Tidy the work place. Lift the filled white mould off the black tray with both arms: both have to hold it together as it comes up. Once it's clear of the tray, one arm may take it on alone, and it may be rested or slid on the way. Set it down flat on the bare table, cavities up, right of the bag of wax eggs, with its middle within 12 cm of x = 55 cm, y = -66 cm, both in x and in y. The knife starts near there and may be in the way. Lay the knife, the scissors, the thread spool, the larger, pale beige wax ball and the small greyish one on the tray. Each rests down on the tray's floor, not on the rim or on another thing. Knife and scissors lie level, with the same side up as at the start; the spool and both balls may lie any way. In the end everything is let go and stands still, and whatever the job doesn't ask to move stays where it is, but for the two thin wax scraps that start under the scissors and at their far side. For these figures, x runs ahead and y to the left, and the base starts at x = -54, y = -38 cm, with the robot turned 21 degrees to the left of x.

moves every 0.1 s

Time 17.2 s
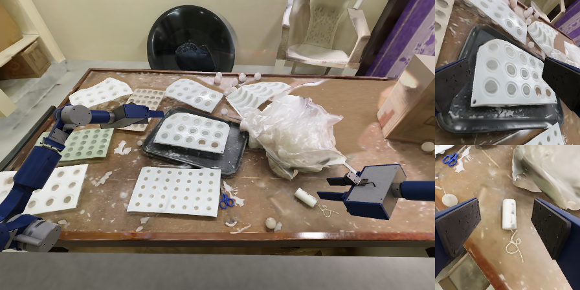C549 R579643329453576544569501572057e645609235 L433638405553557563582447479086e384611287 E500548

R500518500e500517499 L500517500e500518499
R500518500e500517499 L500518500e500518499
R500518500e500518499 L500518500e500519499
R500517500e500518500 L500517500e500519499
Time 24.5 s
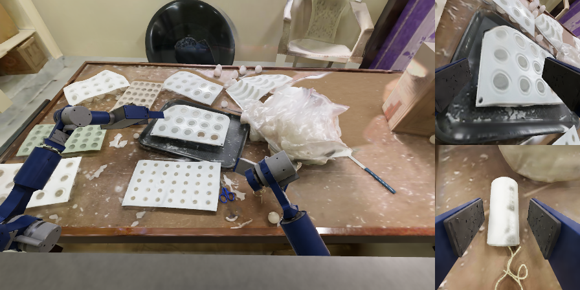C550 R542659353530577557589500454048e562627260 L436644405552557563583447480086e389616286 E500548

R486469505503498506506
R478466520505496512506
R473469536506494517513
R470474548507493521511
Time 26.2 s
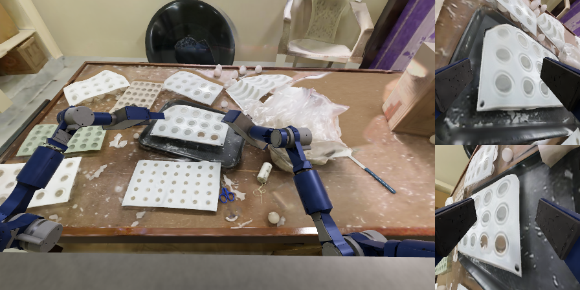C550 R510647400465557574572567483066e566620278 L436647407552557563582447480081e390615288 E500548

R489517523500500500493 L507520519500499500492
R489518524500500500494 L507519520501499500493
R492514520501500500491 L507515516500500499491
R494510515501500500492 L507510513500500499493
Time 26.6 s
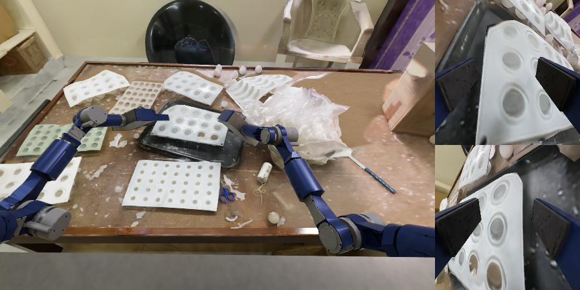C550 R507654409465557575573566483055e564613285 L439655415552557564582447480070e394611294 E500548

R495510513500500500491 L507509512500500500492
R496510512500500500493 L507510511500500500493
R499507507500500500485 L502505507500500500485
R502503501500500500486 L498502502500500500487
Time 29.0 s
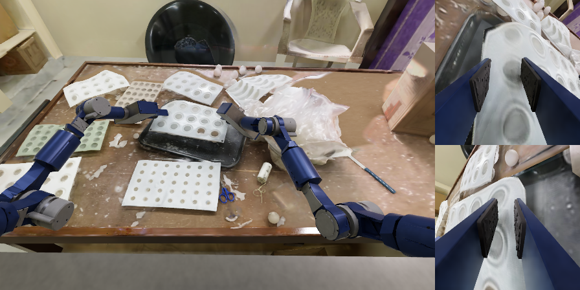C550 R506649413467558574574565482016e562608289 L441649418551558564583448481033e396608297 E500548

R497495500 L503496500500500499495
R497498500 L504499500500500499505
R497498501 L503498500
R497498500 L503498500
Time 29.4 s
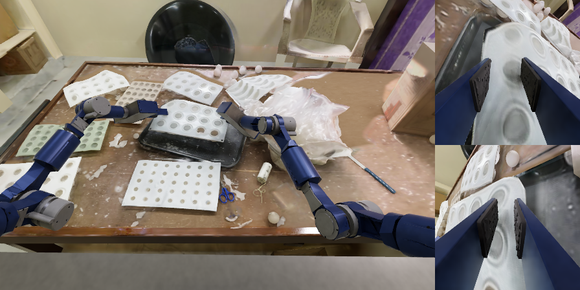C550 R506649413467558574574565482016e562608289 L441649419551558564583448481033e396608297 E500548

R498498500 L504499500
R498499500 L503499500
R498498500 L503498500
R497498500 L503499499
R497498500 L503499499
R498498500 L503498500
R498498500 L503498500
R497498500 L503499500
R498498500 L504499500
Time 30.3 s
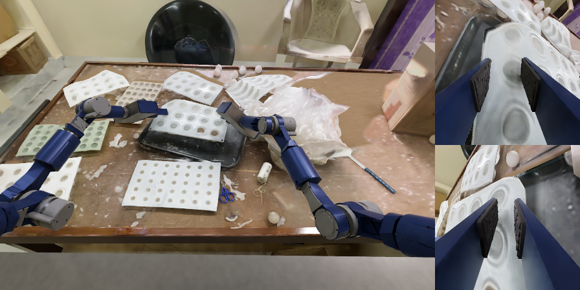C550 R506649413467558574574565482016e562608289 L441649419551558564583448481033e396608297 E500548

R498498500 L503499499
R497498500 L503498499
R498498500 L503498500
R498498500 L503499500
R497499500 L503499499
R498498500 L503498500
R498498500 L503498500
R497498500 L503498500
R497498500 L503499500
R498498500 L503499500
R498498500 L503498500
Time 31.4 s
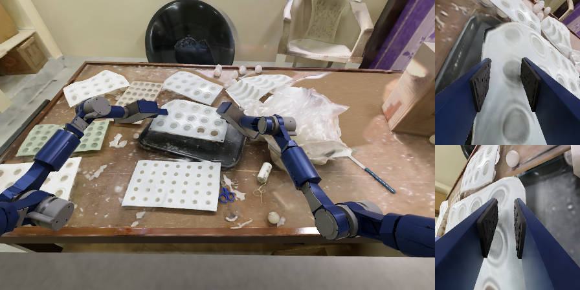C550 R506649413467558574574565482016e562608289 L441649419551558564583448481033e396608297 E500548

R497498500 L504498499
R501491490 L507491490
R505483481 L509484480
R507481469 L513483468
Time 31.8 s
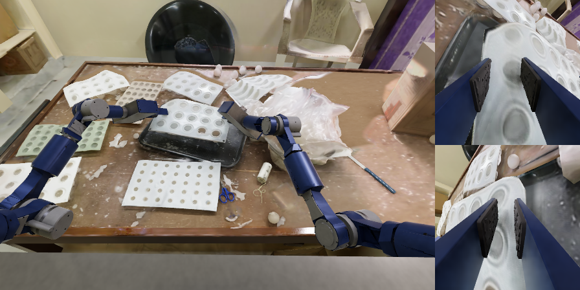C550 R508644407467558575574565482017e562613284 L443644413551557565583448481033e395613292 E500548

R510483460 L516484459
R511489455 L516491454
R511496452 L516497452
R511497451 L516499451
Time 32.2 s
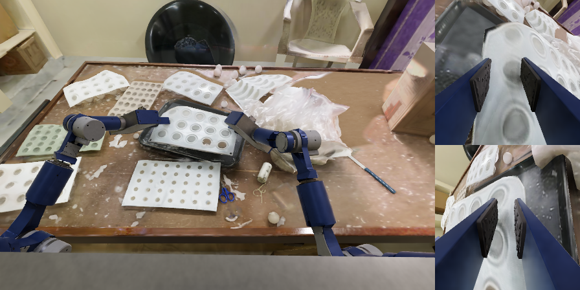C550 R514640387467558575574565482017e564624268 L449640393550558564583448481033e396624279 E500548

R511498451 L517499451
R511498452 L517499451
R511499452 L516500451
R508498462 L513500462
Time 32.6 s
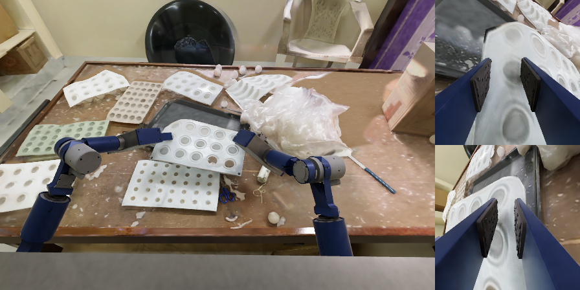C550 R519639367467558575574565482017e568631253 L454639373550558564584448481033e398632265 E500548

R505499472 L511499472
R501499486 L507499485
R498499497 L504500495
R498498500 L504499499
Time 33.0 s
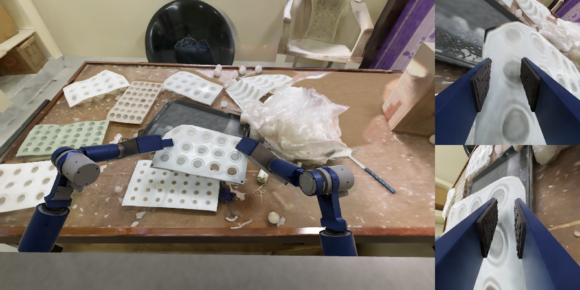C550 R521640362467558575574565482017e569633248 L456639368550558564584448481033e400634260 E500548

R498498499 L504499499
R497498499 L503499499
R497499500 L503498499
R497499500 L504498499
R497498500 L504499499
R498498500 L503499499 B500501495
R497498499 L503499500 B499503489
R497498499 L504499500 B498505484
R498498500 L504498499 B497507482
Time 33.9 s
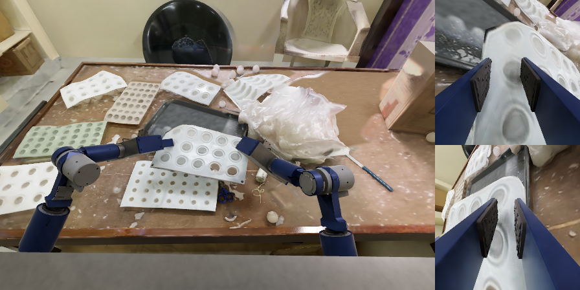C550 R521640362468558575574565481017e569633247 L456640368550558564584449481033e400634261 E500548

R497499500 L503498499 B496508480
R497499500 L503499499 B495508480
R497498499 L503499499 B495508480
R497498499 L503498499 B495507480
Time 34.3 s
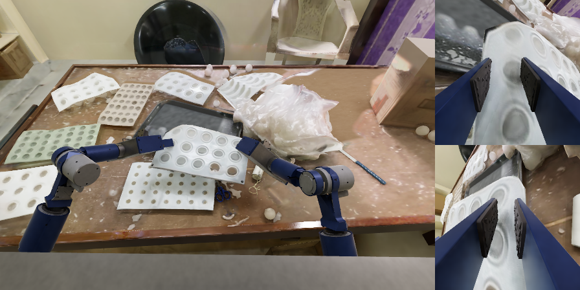C549 R522638364468558575574565481017e569631249 L457638370550558564584449481033e400632263 E500548

R497498500 L504498499 B496507480
R497498500 L504499499 B496507479
R498498500 L503499499 B496508479
R498499499 L503498499 B495508479
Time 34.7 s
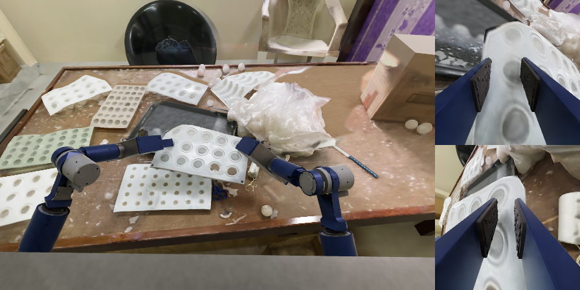C550 R522636356468558575574565481017e568629241 L457636363551558564583449480033e399630256 E500548

R497499499 L504498499 B495508479
R497498500 L504499500 B495508480
R497498500 L503499500 B495508480
R497498500 L503499499 B495507480
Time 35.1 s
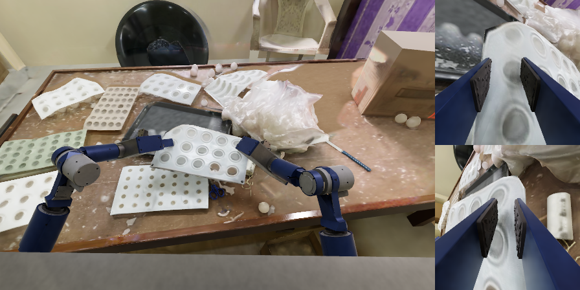C550 R522636356468558575574565481017e569629241 L457636363551558564583449480032e399630256 E500548

R497498500 L504499499 B495507480
R498498499 L503498499 B496507480
R498499499 L503499499 B496508480
R497499500 L504499499 B496508480
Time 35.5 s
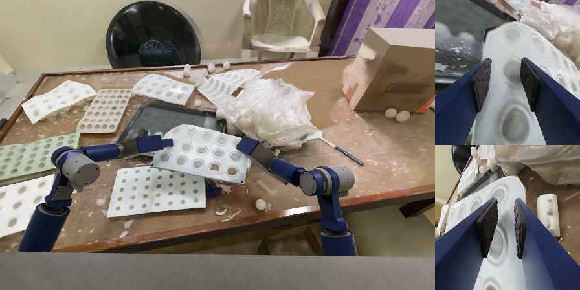C550 R519639366468558575574565481017e566632251 L454639373551558564583449480032e396633266 E500548

R497498500 L503499499 B495508480
R497498500 L503499499 B495507479
R497498500 L504498499 B495507479
R498498499 L504498499 B495507479
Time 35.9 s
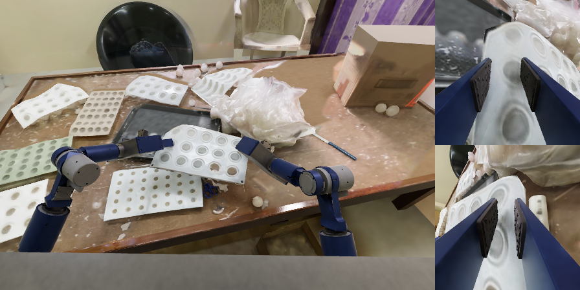C550 R519639366469558575574565481017e565632251 L454639373551558564583449480032e396633266 E500548

R498499499 L503499499 B495508480
R497499500 L503499499 B495508480
R497498500 L504498499 B495508480
R497498500 L504499500 B495507480
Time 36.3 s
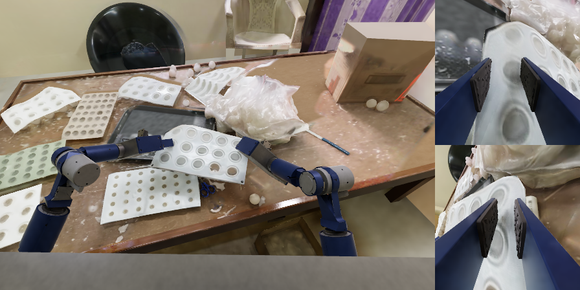C550 R519634365468558575574565481017e566627251 L454634372551558564584449480032e397628265 E500548

R497498500 L503499500 B496507479
R497498499 L503498499 B496507480
R497498499 L504498499 B496507480
R498498500 L503499499 B495507480
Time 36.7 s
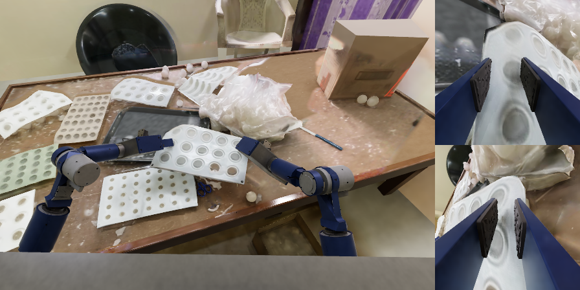C550 R519634365469558575574565481017e566627250 L455634372551558564583449480032e397628265 E500548

R498499500 L503499499 B495507480
R497498500 L504498499 B495508479
R497498500 L504498499 B495508479
R497498499 L503499499 B496506485
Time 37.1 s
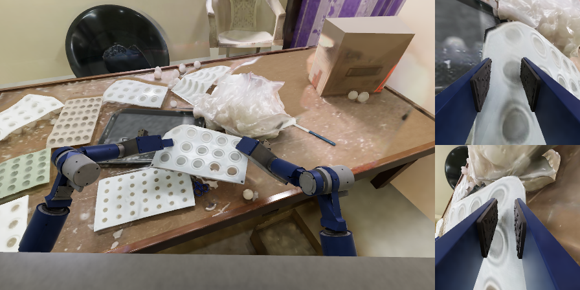C549 R522637362468558575574565481017e569630247 L458637369551558564584449480032e400631262 E500548

R498498499 L503499499 B497504491
R497498500 L504498499
R497499500 L503499499
R497499500 L503499499
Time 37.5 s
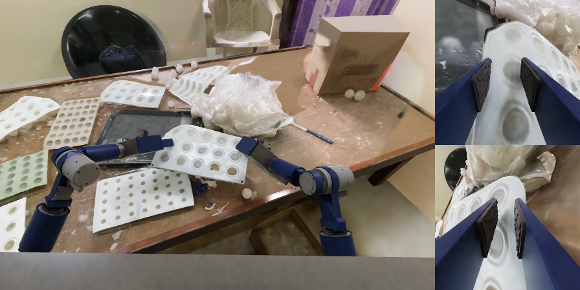C549 R522637362468558575574565481017e570630247 L458637369551558564584449480032e401631262 E500548

R497498500 L504498499
R511498495 L517499496
R523498491 L529499492
R538500487 L544499488499502498500
R549500483500501501500 L555499486
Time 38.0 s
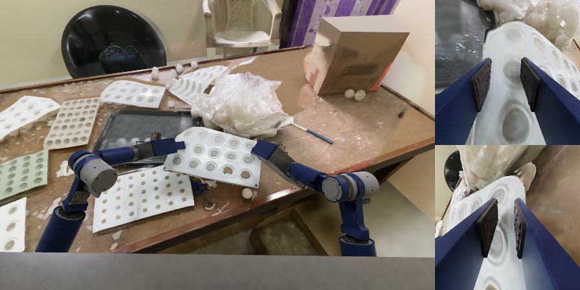C549 R536637358469558575574565481017e579633243 L471637365552558563583448479032e410632260 E500548

R552500482 L559499485500502499500
R552500481500501501500 L559499484
R553499481 L559499484
R553500482500501501500 L560498484500502498500
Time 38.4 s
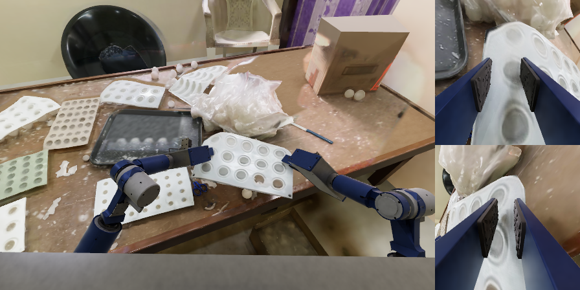C549 R557637350470558576573565479016e596635236 L492637359552558563583449478032e424631257 E500548

R553500482 L559498484500503498500
R552500481500501501500 L559499484
R552502486 L560499490
R554502492500501501500 L561500496500502499500
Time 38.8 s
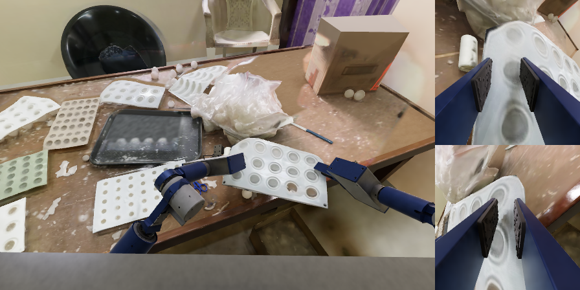C549 R585637343472558577573565478016e617631225 L520638353554558561583449476031e440627255 E500548

R553502502500502501500 L560501506500503499500
R552504511500502501500 L559501516500503498500e536475516
R541508514 L549504518e530476516
R532511514500501501500 L539508516
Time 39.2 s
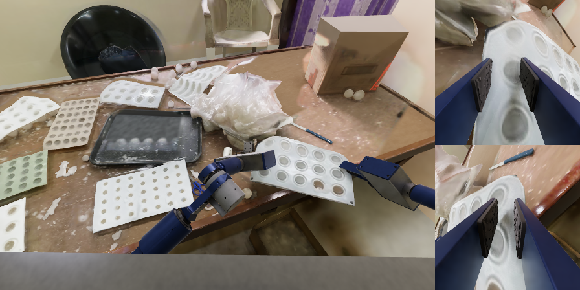C549 R606641347474558577573565476016e627627222 L542642359555558560582449474031e453618261 E500548

R521516513 L527513515
R506510507e499501502 L513508507e501494512
R504512506 L511510506
R503509505e499501501 L509508505e498496510
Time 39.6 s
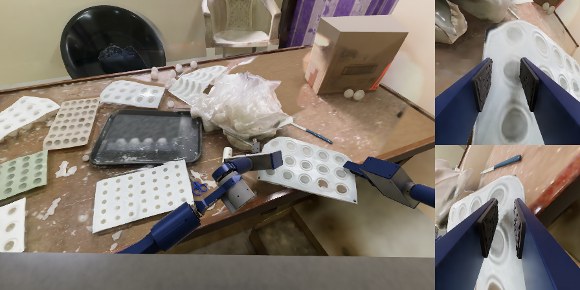C549 R612646351474557578573564476016e628626224 L547647363556558560582449473031e455615266 E500548

R501510504 L507508504
R500506504e499501501 L506505503e497498509
R501509504 L507508503
R500512503 L506511503
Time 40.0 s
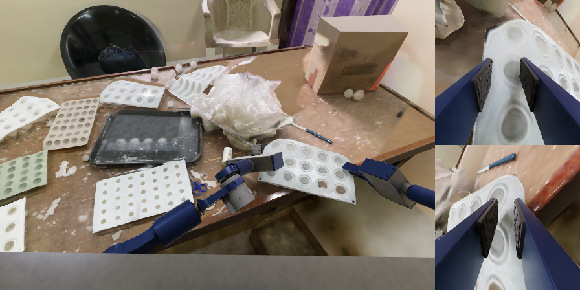C549 R614651353474557578573565476016e627627224 L549652365556558560582449474031e453614269 E500548

R498513500 L504510500
R497506500 L503504500
R496500500 L502500499
R497499500 L502498499
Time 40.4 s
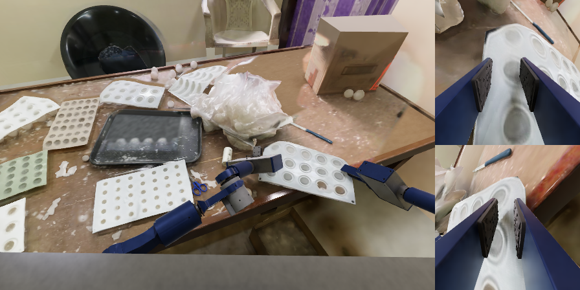C549 R614653353474558578573565476016e626627223 L549654365556557560581448473031e453614269 E500548

R497499500 L503499499
R497499500 L503499499
R497498500 L503498500
R497498500 L503498499
R497499500 L502498499
R497498500500500502517 L502497499499501499517
R497497500500500502517 L503497499499501499517
R500488492500500501509 L496488492500500499510
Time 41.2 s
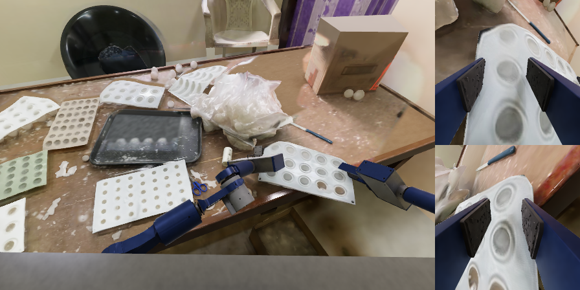C549 R612652352472557577571567477034e627627223 L550652364557557559580447473049e453614269 E500548

R505480485500500500505 L488479485500500500505
R505479491502495497506 L475479486497497500500
R506482499503491494505 L464481489496493500500
R504492517504484489500 L450489496493488501500
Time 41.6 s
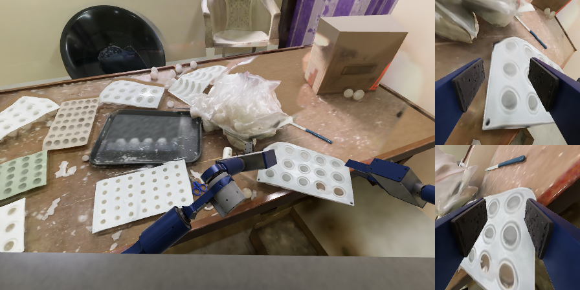C549 R614644350468557576578562487041e634623225 L538642359553560561582446481052e450619263 E500548

R501500532506478485500 L438496503490484501500
R501502538507477485500 L435496506490483500500
R501503539506477485500 L435496506490483500500e505500492
R502502539506478485500 L435497505489483501500e508496497
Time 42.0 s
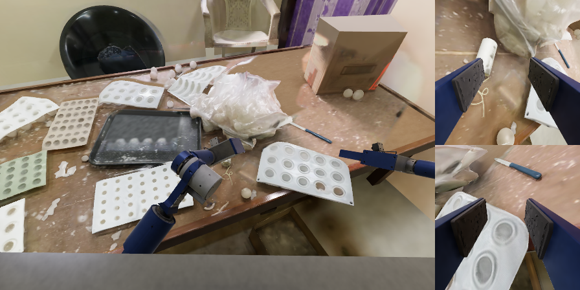C549 R614646366456559567589541522041e644615244 L509641362535570562584447511052e450621260 E500548

R502501539507477485500 L436496505489482501500
R500501540507477485496 L436496506490482501495
R501501540506478485500 L436497506490483500495
R500501538506478486500 L436498506490483500495
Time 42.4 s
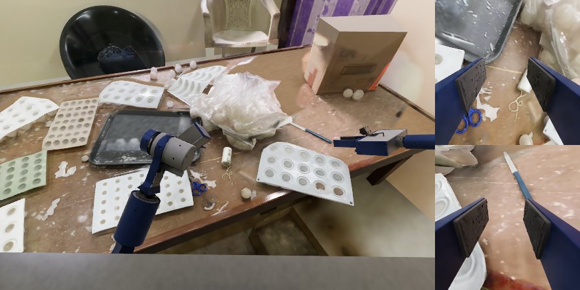C549 R615648382449565556581515556039e643606268 L480640364518580557578453542047e451618263 E500548

R500500538506479487500 L436498507491483501500
R499499521503489493500e487482534 L465498504495490500500e494497515
R498497513502494496500 L464499504494490500500
R500502515502491494500 L443502505491485501500
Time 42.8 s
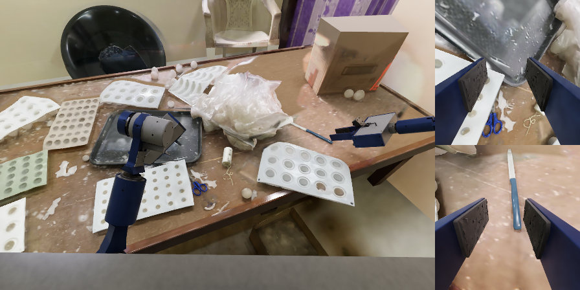C549 R616649391447570549570503571039e638598283 L458640367506587549568460562046e449615272 E500548

R499500510501495497500 L435502506491483501500
R499497504 L435503507490483501500
L435504507490483501500
L435503507491483501500
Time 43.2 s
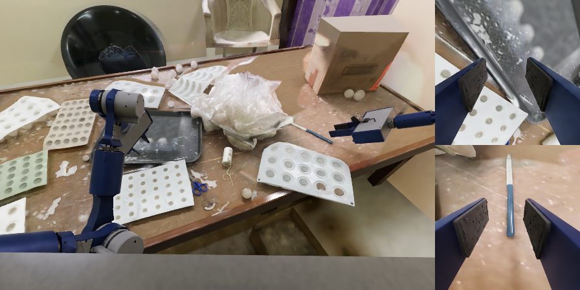C549 R615647394447569549568500573039e637594287 L429642369492593535549473583045e441610284 E500548

L435506506491482501500
L436506507491482501500
L435507507490483500500
L434506507490483500500
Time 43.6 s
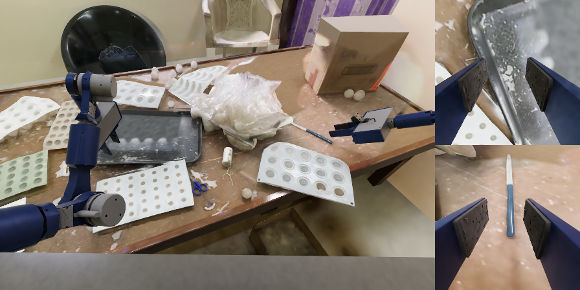C549 R615647394447569549568500573039e637594287 L401646372484597517526488596045e428603297 E500548

L436505507491483501500
L438505506491484501500
L453504505493488501500
L467502505496491500500
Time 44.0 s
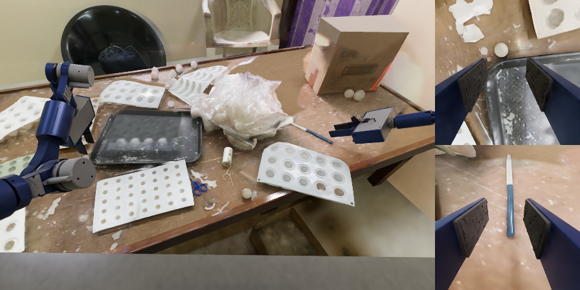C549 R615647394447569549568500573039e637594287 L378649374480598501505500600045e413592307 E500548

L484501503498496500500
L496499501
hold
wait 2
R495511507 L496510496501496496500
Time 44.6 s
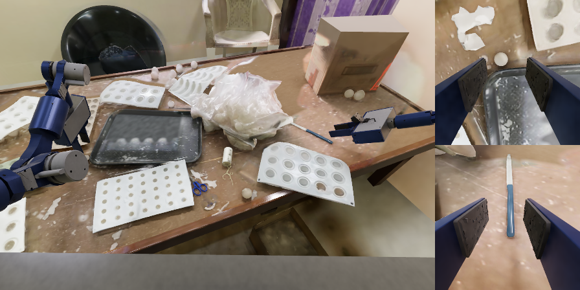C549 R615647394447569549568500573039e637594287 L375649375479598499502501600045e410589309 E500548

R491521513501501499500 L490520492502492492500
R489521513 L490524493501495495500
R489521512500501500500 L494524496
R490519511 L497522498
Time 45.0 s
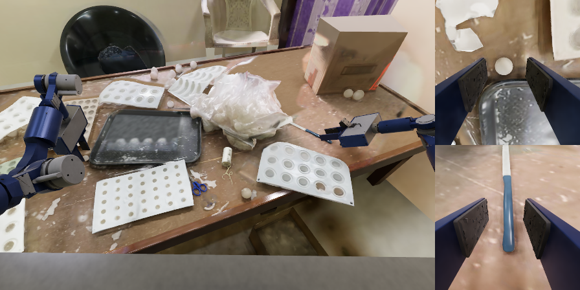C549 R611658398449570549569500572039e630594293 L372658372486599500496500600045e407593307 E500548

R490516509 L498521499
R494508505500500500468 L499512500500500500468
R500500500500500500500 L500500500
R500500500500500500523 L500500500500500500522
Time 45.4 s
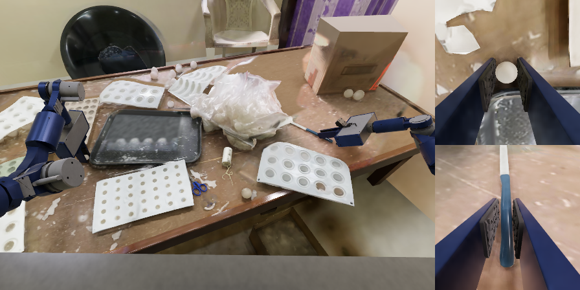C549 R610660401449570550569499572014e627591296 L371663372486599499496500600023e406594306 E500548

R497505498499499500525 L500502500500500500523
R497502500500500500508 L500501500500500500507
hold
hold
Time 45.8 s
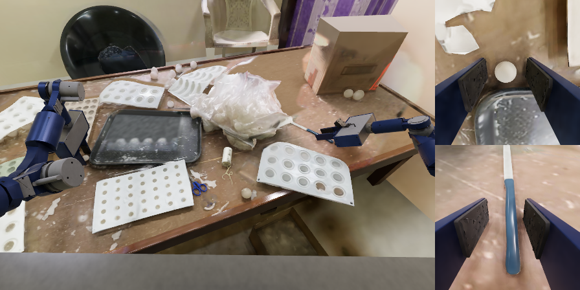C549 R609660401449570550569499572038e627592296 L371663372486599499496500600045e406594306 E500548

hold
hold
hold
hold
R500500500500500500468 L500500500500500500467
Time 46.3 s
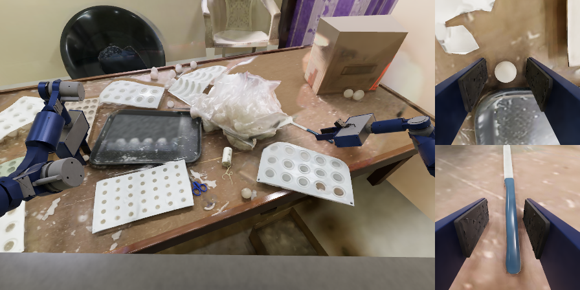C549 R609660401449570550569499572038e627592296 L371663372486599500496500600045e406594306 E500548

R500500500500500500468 L500500500500500500467
R501500500500500500491 L500500500500500500489
R500500500500500500493 L500500500500500500491
R500501500500500500493 L500500500500500500491
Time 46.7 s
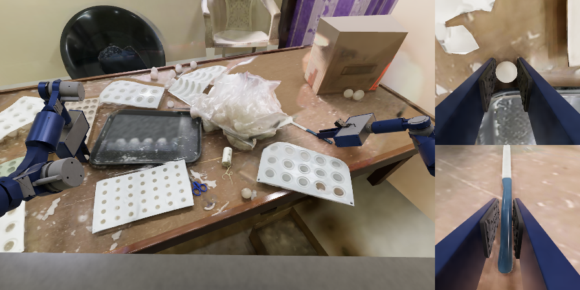C549 R609660401449570550569499572014e627592296 L371663372486599500496500600023e406594306 E500548

R500500500500500500493 L500500500500500500491
hold
hold
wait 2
R505498496 L493488498
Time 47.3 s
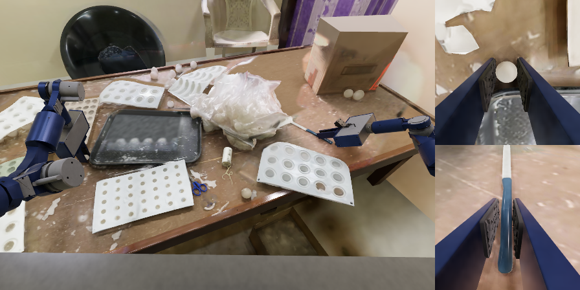C549 R610660401449570550569499572014e628592295 L371662372487599499496500600023e406594306 E500548

R510496492 L486475495
R514489490 L497473500500507501490
R516481489 L511476506501514502490
R514471487 L534485515501522503490
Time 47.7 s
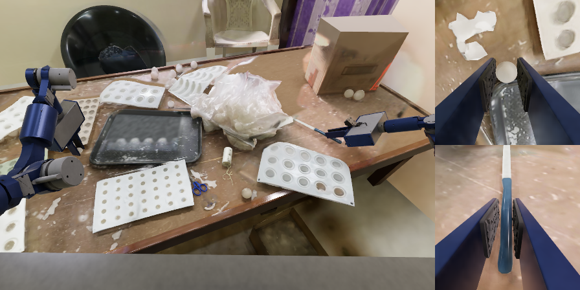C549 R615653397449570550569499572014e634594290 L372652373484599502512499599023e407593306 E500548

R511465484 L552494522500529504490
R496455484 L552500522500530503490
R484448483 L545503519501527503490
R478445483 L527518511501514502490
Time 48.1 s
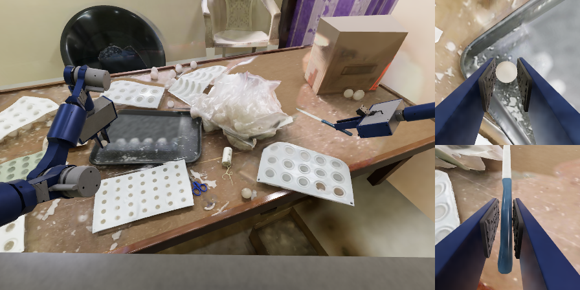C549 R612633389449570550569499572014e642594282 L392652382482598510550500587023e415595306 E500548

R477445483500501500490 L510531504500503500490
R470449483 L502526500
R464452484e499496505 L501517499
R454462487501500499490e491500510 L500509499500500500514
